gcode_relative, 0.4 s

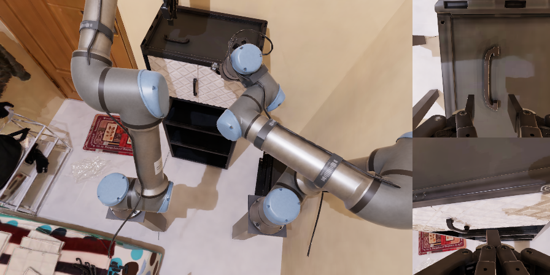R 450 -55 885, 56 16 -81, -14 -95 -29, 0. L 635 166 971, 0 0 -100, 99 -14 0, 39. Camera -185 -33 1570, 46 2 -89, 9 -100 2

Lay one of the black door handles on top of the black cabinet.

T1 G91 G1 X0.0 Y0.0 Z0.0 A0.0 B0.0 C0.0 S0.4
T2 G91 G1 X0.6 Y0.2 Z-1.5 A0.0 B0.2 C0.0 S39.7
